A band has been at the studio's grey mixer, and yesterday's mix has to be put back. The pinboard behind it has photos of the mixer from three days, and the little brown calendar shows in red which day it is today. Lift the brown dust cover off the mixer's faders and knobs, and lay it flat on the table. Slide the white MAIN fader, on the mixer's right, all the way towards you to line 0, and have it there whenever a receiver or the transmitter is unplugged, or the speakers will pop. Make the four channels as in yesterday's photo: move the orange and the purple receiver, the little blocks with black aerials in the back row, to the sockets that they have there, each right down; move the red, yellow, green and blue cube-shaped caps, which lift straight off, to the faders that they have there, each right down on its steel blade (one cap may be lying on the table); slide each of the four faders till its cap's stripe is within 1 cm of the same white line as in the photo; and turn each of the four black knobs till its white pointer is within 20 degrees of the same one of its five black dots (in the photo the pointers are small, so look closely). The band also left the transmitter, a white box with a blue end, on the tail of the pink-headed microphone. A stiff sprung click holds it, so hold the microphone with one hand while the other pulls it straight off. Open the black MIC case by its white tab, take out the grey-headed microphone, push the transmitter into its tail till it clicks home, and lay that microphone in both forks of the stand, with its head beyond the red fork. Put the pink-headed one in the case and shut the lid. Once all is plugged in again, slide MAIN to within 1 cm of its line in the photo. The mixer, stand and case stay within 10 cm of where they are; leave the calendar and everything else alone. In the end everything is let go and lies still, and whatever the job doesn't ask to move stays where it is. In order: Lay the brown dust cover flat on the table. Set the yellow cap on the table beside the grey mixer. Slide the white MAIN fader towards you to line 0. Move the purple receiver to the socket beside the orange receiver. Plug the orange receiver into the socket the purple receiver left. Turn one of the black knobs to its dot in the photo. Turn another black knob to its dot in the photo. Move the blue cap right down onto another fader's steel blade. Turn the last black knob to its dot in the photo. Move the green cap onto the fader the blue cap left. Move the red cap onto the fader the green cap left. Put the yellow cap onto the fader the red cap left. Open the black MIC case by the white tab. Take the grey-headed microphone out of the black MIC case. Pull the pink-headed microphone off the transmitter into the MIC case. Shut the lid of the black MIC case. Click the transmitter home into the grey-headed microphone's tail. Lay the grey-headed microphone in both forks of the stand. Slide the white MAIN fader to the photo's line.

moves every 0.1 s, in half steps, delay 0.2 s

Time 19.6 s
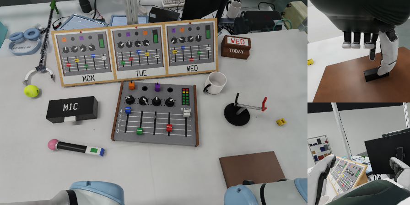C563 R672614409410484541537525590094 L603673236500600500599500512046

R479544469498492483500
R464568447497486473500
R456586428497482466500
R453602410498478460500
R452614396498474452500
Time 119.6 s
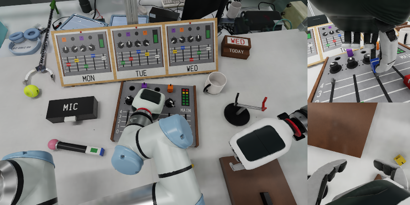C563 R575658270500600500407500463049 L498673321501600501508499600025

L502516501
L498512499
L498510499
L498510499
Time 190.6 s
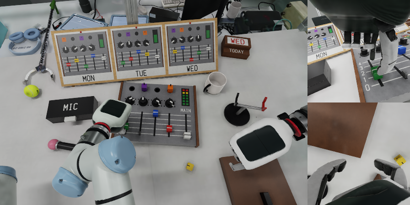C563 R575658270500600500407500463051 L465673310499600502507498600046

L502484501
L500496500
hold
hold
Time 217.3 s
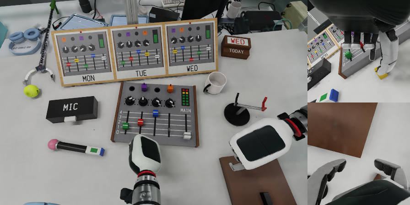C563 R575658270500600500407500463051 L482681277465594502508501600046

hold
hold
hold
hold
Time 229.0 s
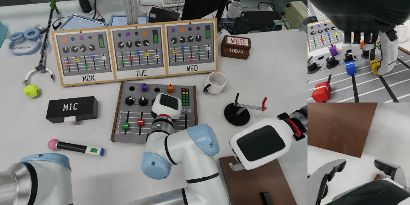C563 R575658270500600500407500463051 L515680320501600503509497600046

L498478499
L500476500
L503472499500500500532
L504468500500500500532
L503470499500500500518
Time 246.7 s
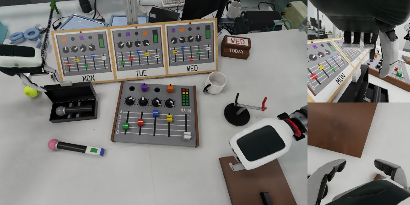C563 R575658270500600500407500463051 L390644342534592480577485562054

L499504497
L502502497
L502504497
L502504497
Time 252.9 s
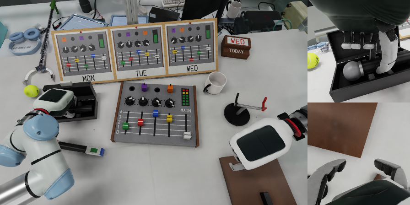C563 R575658270500600500407500463051 L398687334499600509490491599029

L500464500
L501472503
L501472503
L501472503
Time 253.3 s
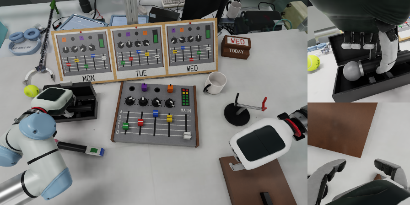C563 R575658270500600500407500463051 L398684333499600508490492599029

L501464503
L501472503
L498472503
L499470502
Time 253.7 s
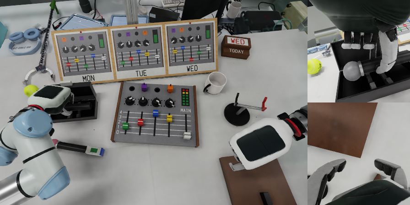C563 R575658270500600500407500463051 L398679333499600508490492599029

L499464502
L501472503
L501484503
L501494503
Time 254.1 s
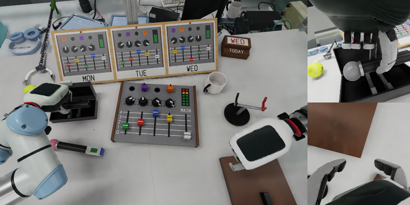C563 R575658270500600500407500463051 L398674333499600508490492599029

hold
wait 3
L514502476497508501490
L543508410490530506490
L577510327482558511490
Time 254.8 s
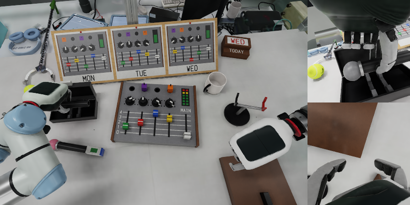C563 R575658270500600500407500463051 L398673333499600508491491599029

L594498279481576512490
L583480289487576511490
L555474349494554506490
L524484426498526503490
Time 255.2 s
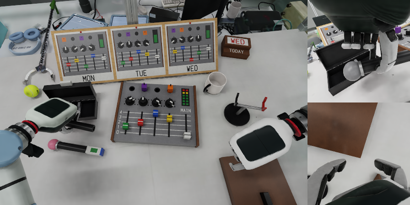C563 R575658270500600500407500463051 L411673305495600501525501597029

L506498478498506499490
hold
hold
hold
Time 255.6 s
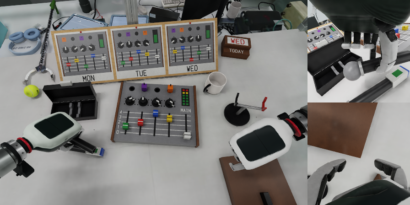C563 R575658270500600500407500463051 L416670291493600500542503591029

hold
L508512482499508502490
L532534433499526502490
L562558369499548502490
L579566319499562497490
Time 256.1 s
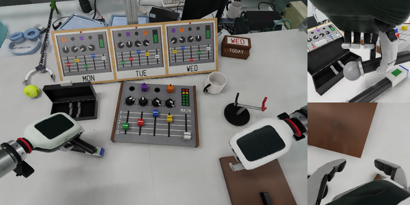C563 R575658270500600500407500463051 L417671289493600500544503590029

L580552306500564496490
L566530326502556492490
L547512379501538494490
L520502442502518497490
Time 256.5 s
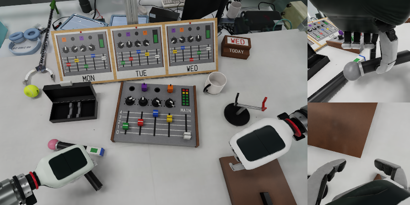C563 R575658270500600500407500463051 L430681260495600502573502569029

L507498483
hold
hold
hold
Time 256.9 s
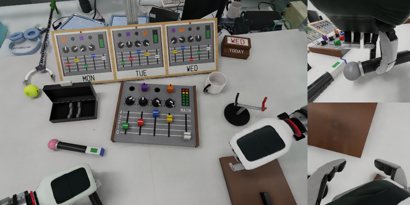C563 R575658270500600500407500463051 L434682248497600504581500559029

L503512499
L502524501
L500528500
L500524500
L500526500
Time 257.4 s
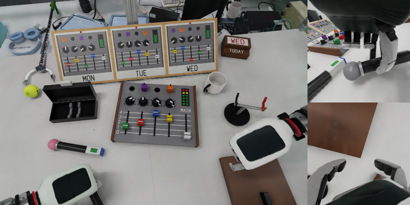C563 R575658270500600500407500463051 L434685248497600504581500559029

L500524500
L500518500
L500508500
L500504500
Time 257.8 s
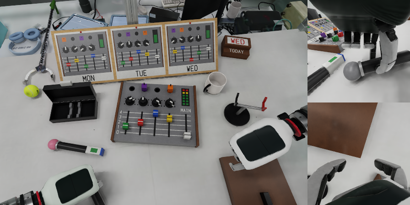C563 R575658270500600500407500463051 L434689248497600504581500559029

L500500500500500500533
L500502500500500500533
L500500500500500500523
L500500500500500500506
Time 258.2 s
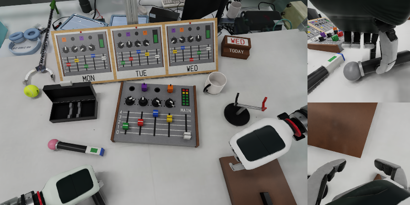C563 R575658270500600500407500463051 L434689248497600504581500559039

hold
hold
hold
L500488500
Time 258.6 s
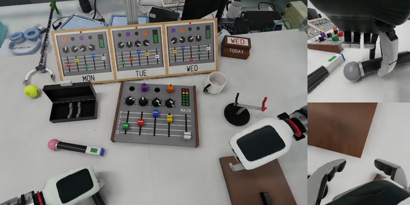C563 R575658270500600500407500463051 L434689248497600504581500559050

L500476500
L500474500
L498474499500500500512
L498472499500500500512
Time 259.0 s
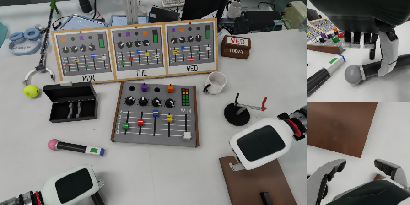C563 R575658270500600500407500463051 L434687248497600504581500559050

L498472499500500500508
L500474500
L500474500
L500474500
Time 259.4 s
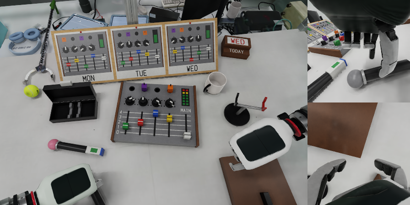C563 R575658270500600500407500463051 L434682248498600504581500559058

L500484500
L500496500
hold
hold
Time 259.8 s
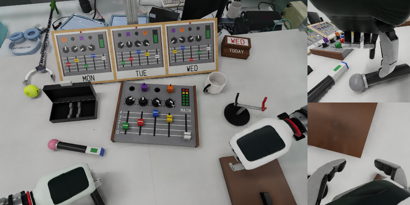C563 R575658270500600500407500463051 L434678248498600504581500559058

L490500510499494502500
L465498540495478504500
L436490578493456508500
L419480603493442508500
L419474599497444505500
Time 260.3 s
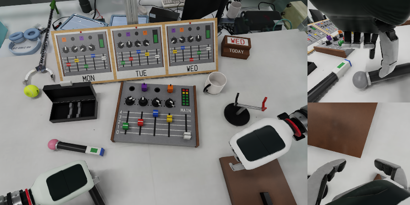C563 R575658270500600500407500463051 L430678252496600502576502565058

L443476571499460502500
L471486534500480500500
L492496509500494500500
hold
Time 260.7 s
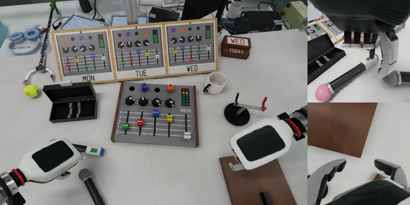C563 R575658270500600500407500463051 L418674267493600498553506585058

hold
hold
L491506511500494500500
L467518541500476500500
L438530579503456499500
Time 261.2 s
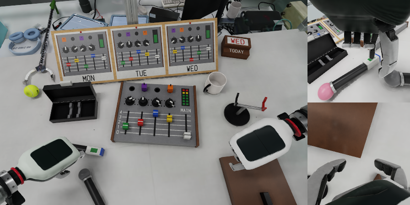C563 R575658270500600500407500463052 L417674268493600498551506586058

L418530605508442498500
L419522603511446497500
L442510575508460498500
L472504539504482498500
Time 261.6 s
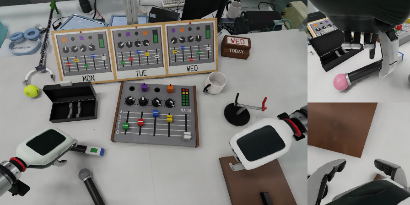C563 R575658270500600500407500463052 L407678281494600499527503596058

L494500510
hold
hold
hold
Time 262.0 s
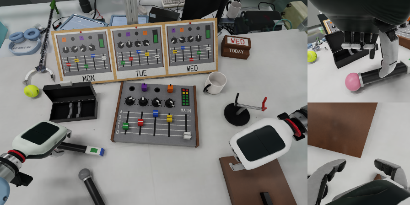C563 R575658270500600500407500463052 L401679289495600501515500599059

hold
L500512500
L498524499500498500500
L498528499
L498528499
L500528500
L500530500
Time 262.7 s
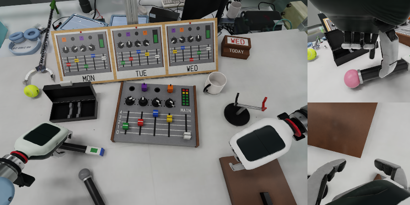C563 R575658270500600500407500463052 L401683288495600501515500599059

L500524500
L500518500
L500512500
L500508500
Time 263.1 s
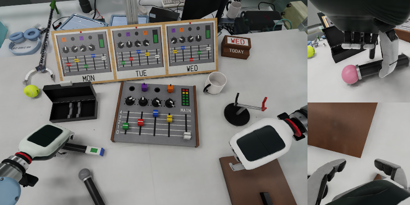C563 R575658270500600500407500463052 L401687289495600501515500599059

hold
L500502500500498500460
L500500500500498500460
L500500500500498500460
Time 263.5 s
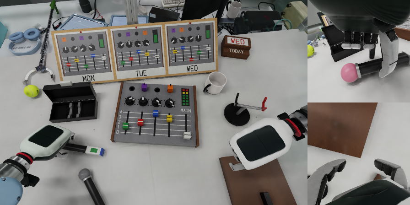C563 R575658270500600500407500463052 L401688289495600501514500599051

L500500500500500500475
L500500500500500500475
L500500500500500500475
L500488500
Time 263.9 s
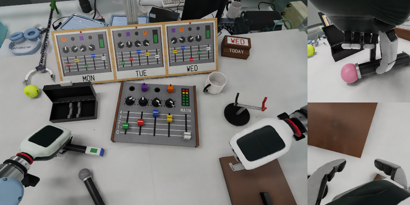C563 R575658270500600500407500463052 L401688289495600501514500599029

L500476500
L500472500
L501470503
L501470503
L499470502
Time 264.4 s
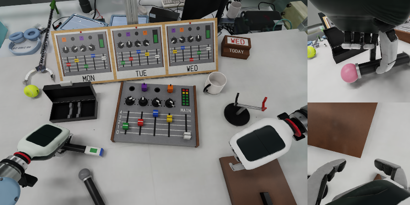C563 R575658270500600500407500463052 L401685288495600500514500599029

L500470500
L500468500
L499470502
L501482503
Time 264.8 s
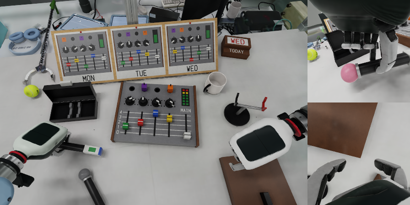C563 R575658270500600500407500463052 L401680288495600500514500599029

L501494503
hold
hold
hold
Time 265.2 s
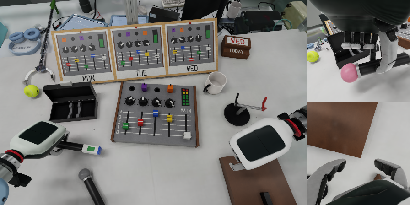C563 R575658270500600500407500463052 L401677288495600500514500599030

L506500501500502500490
L521504500498506499490
L545510498494512499490
L570514499490518497490
L592514500489524496490
L609508503487532495490
L623500504488538493490
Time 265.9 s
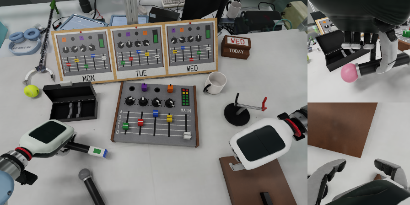C563 R575658270500600500407500463052 L410679288496600497522504597030

L634488508491544492490
L637476510493546492490
L638462513497550494490
L633450515500552493490
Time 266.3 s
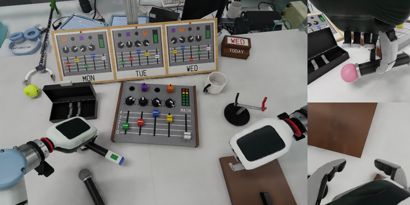C563 R575658270500600500407500463052 L432679289499600490545509589030

L625440515504554493490
L614432515506554494490
L602428515507552495490
L587430514509548496490
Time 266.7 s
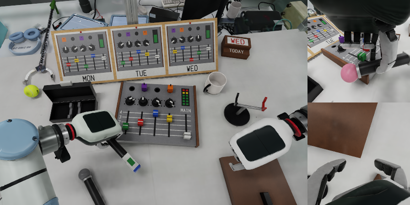C563 R575658270500600500407500463052 L455670291500600490571507570030

L569434512509542496490
L555442509509534496490
L539454509506526497490
L523472504505516499490
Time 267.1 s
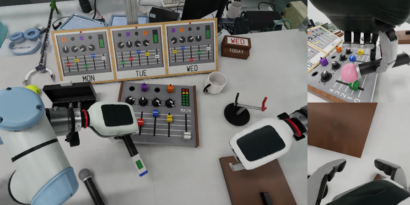C563 R575658270500600500407500463052 L470658293500600495589502546030

L510488503503508499490
L502496501
hold
hold
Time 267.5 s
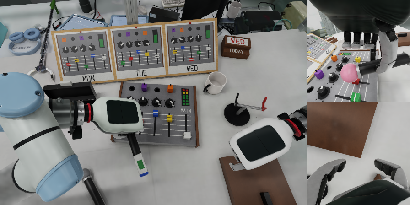C563 R575658270500600500407500463052 L474653294501600498593500537030

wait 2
R491498504
R465498508503500502500
R426496515506500506500
R386494517509500508500
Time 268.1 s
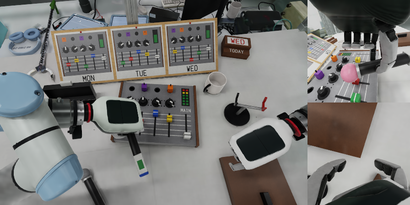C563 R574658270500600500407500463052 L474653294501600498593500537030

R355486518511500509500
R334478510513500510500
R322468503515500511500
R319456492517500510500
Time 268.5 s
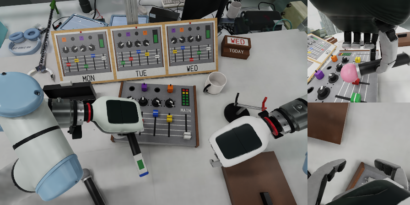C563 R553656273495600506407498463052 L474653294501600498593500537030

R324444484518502508500
R341436475517502507500
R360430470515502506500
R384430469516500505500
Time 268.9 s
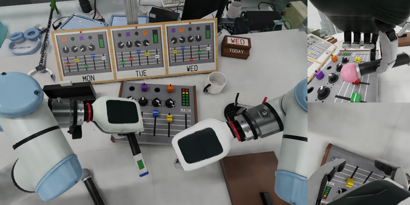C563 R522648271490598516407496463052 L474653294501600498593500537030

R408434472514500504500
R434448478511500502500
R462466485506500501500
R483484493
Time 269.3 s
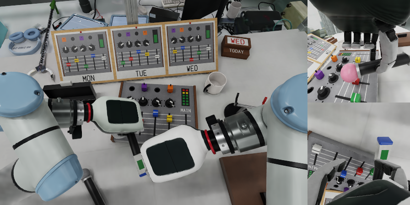C563 R502636266487596525407497463052 L474653294501600498593500537030

R497496498
hold
hold
hold
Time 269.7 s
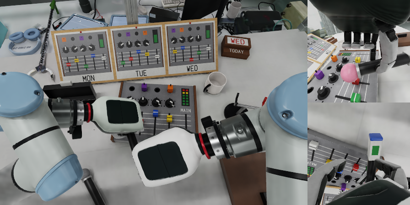C563 R499633265487595527407498463052 L474653294501600498593500537030

R475524495503500502500
R430570485508500502500
R416592477511500502500
R446564482507500500500
R485520494
hold
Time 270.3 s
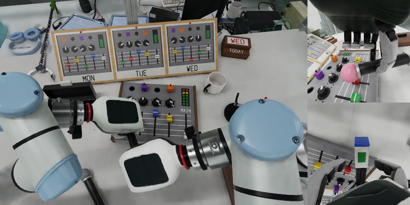C563 R488643262486594531407498463052 L474653294501600498593500537030

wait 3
R500508504500500500510
R500516504500500500510
R499520506500500500507
R500520504500500500505
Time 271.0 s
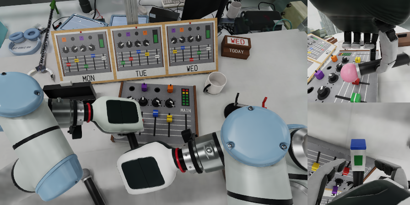C563 R487645262486594532407499463053 L474653294501600498593500537030

R500518504
R501512503
R501510503
R501510503
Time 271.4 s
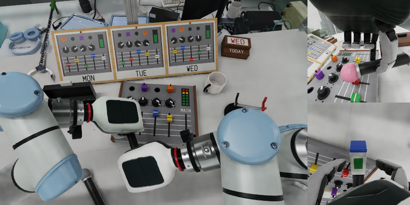C563 R487648263486594532407498463055 L474653294501600498593500537030

R500512504
R500512504
R498510503
R501510503
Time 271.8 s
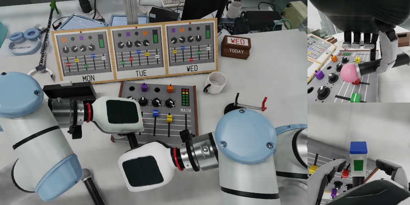C563 R487650264486594532407498463055 L474653294501600498593500537030

R501508503
R501508503
R499506502
R501506503
